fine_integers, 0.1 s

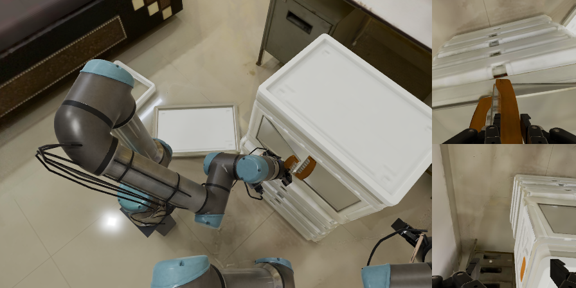R 378 -371 837, 49 -1 -87, 1 100 0, 87. L 421 -7 588, 56 -16 -81, 30 95 2, 28. Camera -7 -60 1572, 31 27 -91, 66 -75 0
37800,-37121,83717,173,26267,-81,8700,42111,-701,58761,3926,24885,-978,2824

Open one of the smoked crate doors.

37801,-37121,83720,173,26266,-81,8707,38277,1557,58663,7091,24303,-1886,4
